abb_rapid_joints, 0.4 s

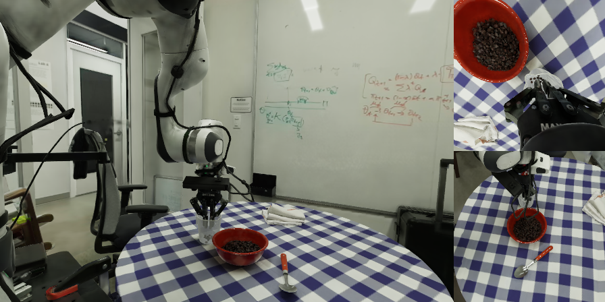R joints 4 39 10 -117 -16 155 -5, 562 155 57, 0 0 -100, -53 85 0, 14. Camera 19 -385 374, 76 65 -9, 65 -76 2
MoveAbsJ [3.8,38.5,10.2,-117.2,-15.5,154.8,-5.3], vmax, fine, tool0;
g_MoveTo 13.5;

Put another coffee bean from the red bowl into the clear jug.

MoveAbsJ [2.1,32.1,12.3,-119.1,-13.6,150.3,-6.9], vmax, fine, tool0;
g_MoveTo 13.4;
